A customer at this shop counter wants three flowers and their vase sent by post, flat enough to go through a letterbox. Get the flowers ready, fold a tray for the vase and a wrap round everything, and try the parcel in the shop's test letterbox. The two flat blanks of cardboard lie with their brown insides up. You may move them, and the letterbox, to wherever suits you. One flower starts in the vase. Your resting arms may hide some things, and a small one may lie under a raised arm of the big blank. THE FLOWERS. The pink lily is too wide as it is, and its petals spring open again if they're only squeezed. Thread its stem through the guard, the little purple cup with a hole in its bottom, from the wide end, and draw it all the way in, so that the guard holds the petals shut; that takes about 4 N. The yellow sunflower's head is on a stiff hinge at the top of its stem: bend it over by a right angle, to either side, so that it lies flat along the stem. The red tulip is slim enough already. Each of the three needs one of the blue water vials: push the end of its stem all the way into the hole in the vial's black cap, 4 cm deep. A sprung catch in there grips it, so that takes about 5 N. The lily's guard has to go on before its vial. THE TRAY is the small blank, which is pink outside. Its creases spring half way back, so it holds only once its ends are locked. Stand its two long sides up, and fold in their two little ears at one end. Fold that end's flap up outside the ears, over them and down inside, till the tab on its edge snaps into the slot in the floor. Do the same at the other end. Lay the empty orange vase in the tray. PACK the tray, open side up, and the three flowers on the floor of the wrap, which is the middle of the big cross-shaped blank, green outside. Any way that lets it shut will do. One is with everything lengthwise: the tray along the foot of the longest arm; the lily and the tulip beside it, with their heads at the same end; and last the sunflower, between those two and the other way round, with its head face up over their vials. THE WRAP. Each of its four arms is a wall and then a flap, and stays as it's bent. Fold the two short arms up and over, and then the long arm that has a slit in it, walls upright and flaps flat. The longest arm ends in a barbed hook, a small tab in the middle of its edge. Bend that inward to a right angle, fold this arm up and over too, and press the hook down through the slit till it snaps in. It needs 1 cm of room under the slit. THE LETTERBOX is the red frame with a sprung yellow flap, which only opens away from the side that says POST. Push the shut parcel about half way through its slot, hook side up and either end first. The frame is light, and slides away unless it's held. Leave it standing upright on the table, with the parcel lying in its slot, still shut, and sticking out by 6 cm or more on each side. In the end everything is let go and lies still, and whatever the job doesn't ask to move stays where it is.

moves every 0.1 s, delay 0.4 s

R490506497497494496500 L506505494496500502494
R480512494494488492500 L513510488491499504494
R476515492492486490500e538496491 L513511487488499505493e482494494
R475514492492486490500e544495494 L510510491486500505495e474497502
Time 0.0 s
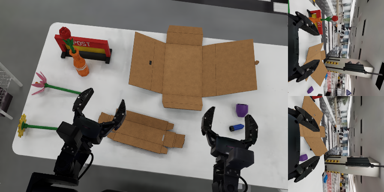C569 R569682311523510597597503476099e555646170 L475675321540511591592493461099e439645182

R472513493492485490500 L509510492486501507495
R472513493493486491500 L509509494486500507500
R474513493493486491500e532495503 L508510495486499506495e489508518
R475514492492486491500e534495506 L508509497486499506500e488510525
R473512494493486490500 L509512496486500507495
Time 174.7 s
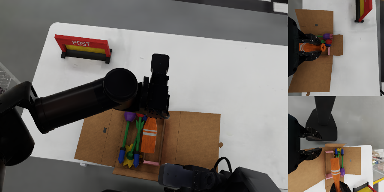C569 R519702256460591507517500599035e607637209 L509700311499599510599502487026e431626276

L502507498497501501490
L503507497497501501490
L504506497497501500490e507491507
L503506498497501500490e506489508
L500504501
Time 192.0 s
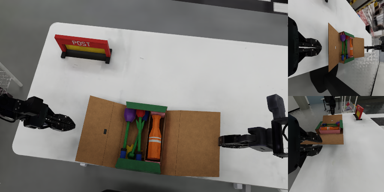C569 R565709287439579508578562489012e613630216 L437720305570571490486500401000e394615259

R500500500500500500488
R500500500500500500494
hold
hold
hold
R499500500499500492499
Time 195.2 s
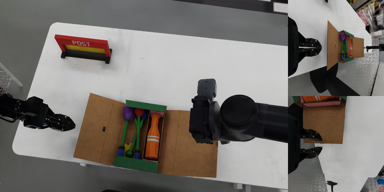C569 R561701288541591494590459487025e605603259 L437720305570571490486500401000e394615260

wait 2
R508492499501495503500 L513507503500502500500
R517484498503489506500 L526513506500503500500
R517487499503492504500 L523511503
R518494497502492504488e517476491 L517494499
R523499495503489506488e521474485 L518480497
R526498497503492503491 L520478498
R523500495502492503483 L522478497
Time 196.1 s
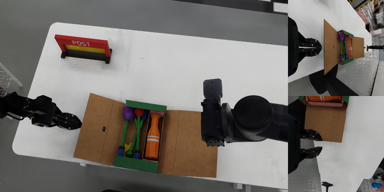C569 R565697287536593501593464495025e611598255 L444723307570570488483500401000e396616261

R523502496502489505486 L523476494
R524502495502492504492 L523476496
R514502497502491505500 L526478496
R504504498503489506500 L529480494
R503504499503491505500 L528482494
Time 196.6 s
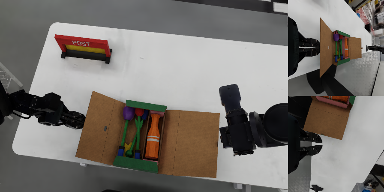C569 R575698286526596511596473512000e620590247 L452713305569571489484499401000e391607261

R502505498502490505500 L530486494
R503506499503489506500 L533488493e500500499
R503505498502491505500 L531489493e500502499
R503505497502491505500 L532494493
R501506499503489506500 L534500493
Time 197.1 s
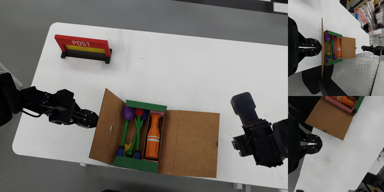C569 R578700285514597519595481526000e626588239 L464705304569571489484500401000e387601260

R503506497502491505500 L532501492500502500500
R502506498502491505500 L531504492500501504500
R501507498503489506500 L533508493501500507500
R501506498503491505500 L532506491501502506500
R501507497503490505500 L529510491501502508500
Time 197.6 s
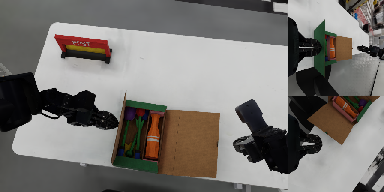C569 R578703285499597525589489544000e629587232 L479703301569571489484500401000e389602262

R499508497503487507500 L528516493501500511500e524512517
R502507496501492504500 L521511493501501508500e518510512
R503508497502492504500 L514513494501501508500
R499508499503488507500 L507519496501500511500
R504509496501493504500 L506513496501501507500
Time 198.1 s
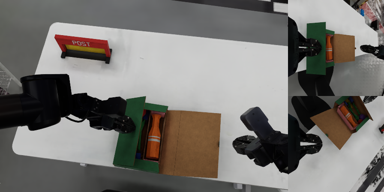C569 R577705286483594529579496561000e632587225 L493708299558581491484500401000e397604270

R503509498502492505500 L502506497
R499509499504487508500 L498504499
R502511497504486507500 L498503499
R502511496503486507500 L498503499
R500510498503485508500e497513503 L498503499
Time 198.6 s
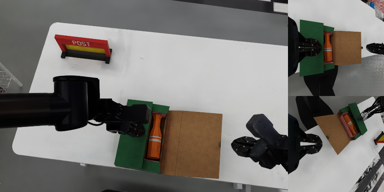C569 R576708285468590529567500574000e632588222 L499714298547588492483500401000e406608275

R501511498504486507500e496515506 L498503499
R502508500502493504500 L499502499
R501506499502491504500 L499501498
R498505499504486507500 L499501498
R499508499504485508500
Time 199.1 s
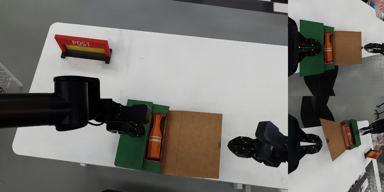C569 R574712285447581523543503590000e631592223 L499714298547588492483500401000e406608276

R500508500504486507500
R502506501502492503500
R504504500
R502501500
hold
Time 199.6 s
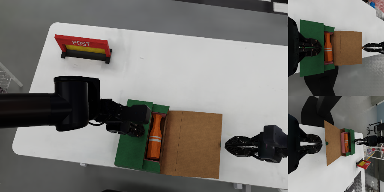C569 R571713284432572514521501598000e628599229 L499714298547588492483500401000e406608276

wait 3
L487493503500500498500
L474487505499500496500
L473486509500499497500
L475492509499500490500
L473498508498501483500
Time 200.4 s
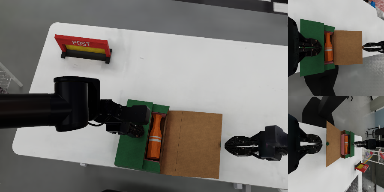C569 R572715284430571511516500599000e626602231 L498714297547588491483500402000e405608275

L473507507498498491500
L475506506498499491500
L475500507498501484500
L473506509499498491500
R490508502 L487521505500498497500
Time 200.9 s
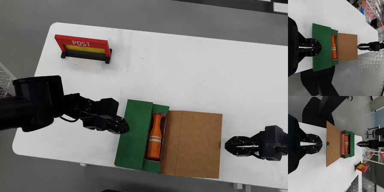C569 R572715284430571511516500599000e626602231 L482712300561579489483499401000e394606266

R480515503500501500500 L501527503500500496500
R478514501 L498528502
R480494501 L500521502
R479477503 L507515503e512516498
R481474505 L509511501e509514498
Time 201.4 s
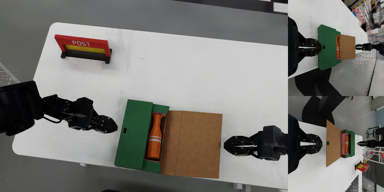C569 R569717285431571512517500599000e626602232 L476717301573567487482500402000e395612263

R481474504 L505504502
R479471503 L502499503
R480473504 L502498504
R477475505 L502498503
R473475506e503494496 L502498503
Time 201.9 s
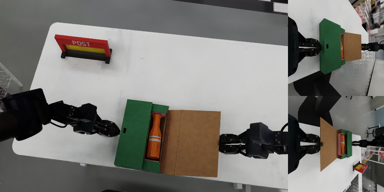C569 R561712286431571512518500598000e626599233 L477725300573567486483499402000e401620263

R473476506e502496497 L502498503
R471479506 L502498502
R469480505 L501499501
R470481505
R469484506
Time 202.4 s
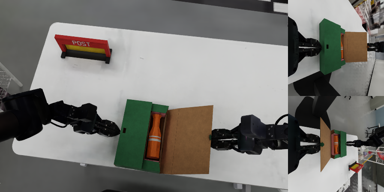C569 R551700288431572512518501598000e629594231 L477725301573567487483499401000e401620263

R465486506
R468486505
R468490505
R465493506
R467494504
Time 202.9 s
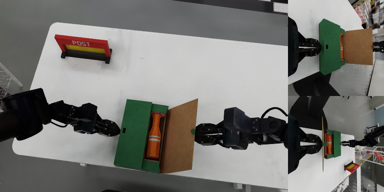C569 R538693291431572512518501598000e627593235 L477725301573567487483499401000e401620263

R468497504e488510515
R465500505e485513518
R467500504
R469506504500500498500
R469513505499500496500
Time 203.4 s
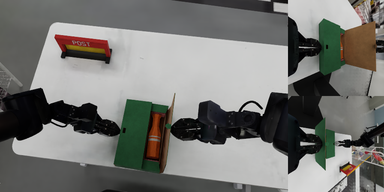C569 R521690294431572513518500598000e621595245 L477725301573567487483500401000e401620263

R471510502499499497500
R472511503499499496500
R468513504499500495500
R471510504499500496500
R476513503499499495500
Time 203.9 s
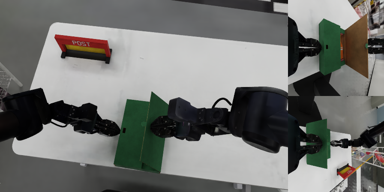C569 R507693296433574512518500598000e612599254 L478725301573567487483500401000e401620263

R481517504499500494500
R482516502499500495500e476514509
R489510500e487511503
R491508500499500498500
R493510500
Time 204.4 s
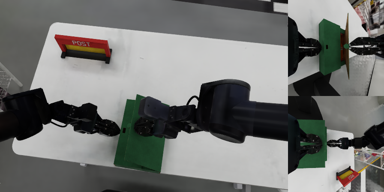C569 R494700298440579511518500598000e599603264 L478725301573567487483500401000e401620263

R493510500499499498500
R495509500499499498500
R495507500500500498500
R496508498499500497500
R496508498
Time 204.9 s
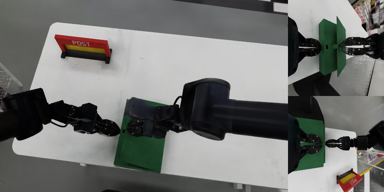C569 R489705299444582510518500598000e591608266 L478725301573567487483500401000e401620263

R496507498499500498500
R498505498
R498503498
R499502498
R500501498
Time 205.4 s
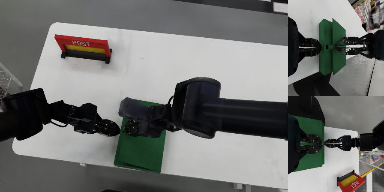C569 R487708300447584510518500598000e587609268 L478725301573567487483500402000e401620263

R500501498
R500501498
R500501498
R500501498
hold
R497505499500499498500
R494510500499499496500
R495507501
R498506501
R501508501
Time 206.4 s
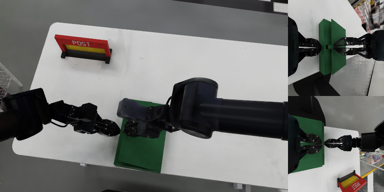C569 R486709300448585509518500598000e585610268 L478725301573567487483500402000e401620263

R501506501
R501507501
R501510501
R503509500e500509495
R503509499e501510495 L503499499
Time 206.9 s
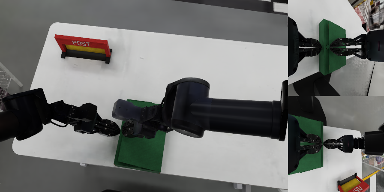C569 R484712300450586508517501599000e581611269 L478725301573567487483500401000e401620263

R502509499 L504499499
R501507499 L504499499
R500503500 L502499499
R501503500 L502499499
R502503499 L502499499
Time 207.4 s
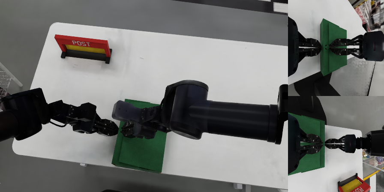C569 R484715300451587509517500599000e580613268 L477726301573568487483500401000e401620263

R502503499 L502499499
R502503499 L502499499
R502503499 L502499499
R502503499 L502499499
R502503499 L502499499
R502503499 L502499499
R502503499 L502499499
R502503499 L502499499
R502503499 L502499499
R502503499 L502499499
R505491499 L502499499
R509479498 L502499499
R520480499501501499500
R530488500501501498500 L496502502
R529496497500500497500 L496502502
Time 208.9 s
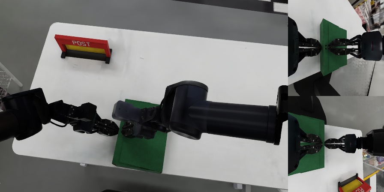C569 R484716300451587508517501599000e581614268 L477725301573567487483500401000e401620263

R529497496500500497500 L496501502
R530497495500499497500 L498501501
R531498497500500497500
R518498499e513500492
R514498499500500499500e511501493
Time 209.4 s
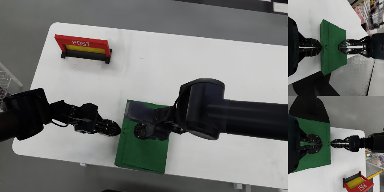C569 R496711297454588508518500598000e590609266 L478725301573567487483500402000e401620263

R513497498
R514498500500500499500
R512498501
R509498500501500499500
R509498500
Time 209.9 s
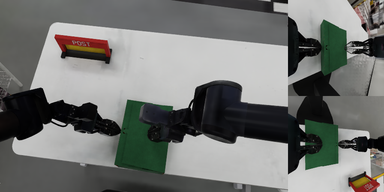C569 R507710295457590507518501598000e598607263 L478725301573567487483500402000e401620263

R508498501
R508498502501500499500
R507498501
R505498501
R504499502
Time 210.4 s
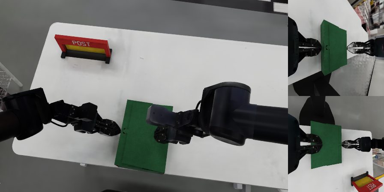C569 R513710294459591507518501598000e601605262 L478725301573567487483500402000e401620263

R501498502
R500498502
R500498502
R500498502
R500498502
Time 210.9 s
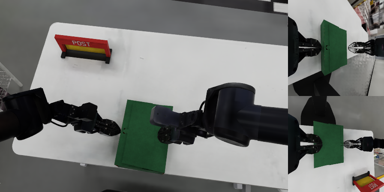C569 R515710294460591507518500598000e603604260 L478725301573567487483500402000e401620263

R500499502
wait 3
R509502496501500507500 L493487501
R519504491502499514500 L486475502
R529511484501500515500 L489476503497493501514
R526511482501500516500 L498483499493486502508
R520515484502501516500 L504487494491484502508
R515519486502501515500 L505487494491484502500
R509522485501501515500 L506488494491485503508
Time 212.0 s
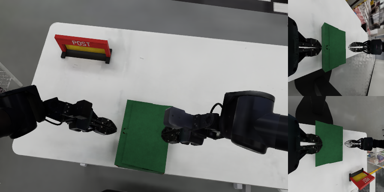C569 R520710292445583510516499599000e611606252 L473719302573568489488497401001e395615261

R507523488501501515500 L506488495491485504507
R500523492501500515500 L507489495491485505510
R494521497502501516500 L508490495491486506508
R493515499501501509500e481529494 L509491495491486506510
R496511498 L509491496492486506507
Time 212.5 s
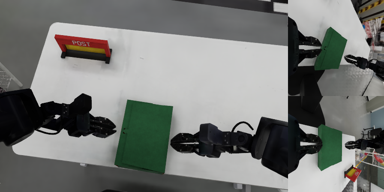C569 R526716287422561513516500599000e616614239 L475714300570571499519480404013e388608257

R496501503 L509493496492486507510
R497500502 L510494496492486508507e504504503
L511495496492486508510e506507504
L512496495492486507507
L511498495492487508510
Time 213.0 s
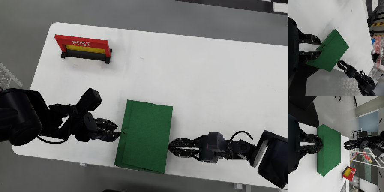C569 R523722286415550514516500599000e609625237 L478711297561579504545469416025e387605258

L510499495492487509507
L510500497493486510509
L509501498493486510507
L510502496493487510509
L509503497494486511507
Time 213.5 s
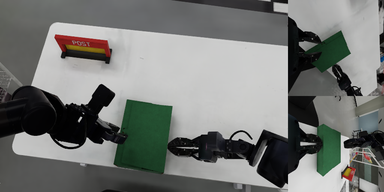C569 R523722286415550514516500599000e609626237 L483710294545589505573467440039e392608262

L509504498494487510509
L507505498495490508506
L505504499497491507500
L505504498497491507506
L506504498496491507506
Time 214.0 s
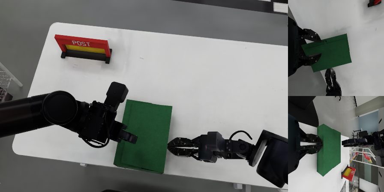C569 R523722286415550514516500599000e609626237 L487711293527596502590476463050e399613267

L506505499496491507500
L503503500498495505500
Le503506497
Le499504496
hold
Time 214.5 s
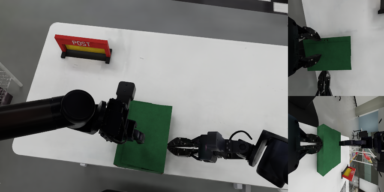C569 R523722286415550514516500599000e609626237 L490713292513599499597487480058e407618270

hold
hold
L499504500
L499507501
L499509500
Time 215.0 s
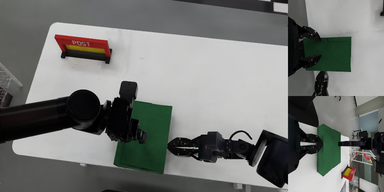C569 R523722286415550514516500599000e609626237 L491713292510599498598489483059e409620270

L499509500
L499507500
L499505499
L500504499
L500504498
L502503498
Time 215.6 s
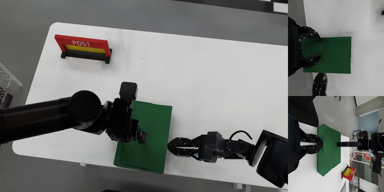C569 R523722286415550514516500599000e609626237 L490716293510599498598489483059e410621270

L505501498
L507500498
L506501498
L506501498
L508500498
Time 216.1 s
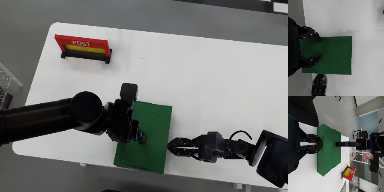C569 R523722286415550514516500599000e609626237 L491718292510599498598489483059e411622270

L507496497
L506491497
L506486497499500496500
L506483498499500494500
L506480498498500490494
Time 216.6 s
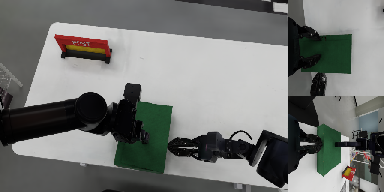C569 R523722286415550514517500599000e609626237 L493718292509600498598491483060e413623270

L503478500498500487494
L498476503498500485488
L500473502498500483490
L502471502497500482484
L504470500497500482487
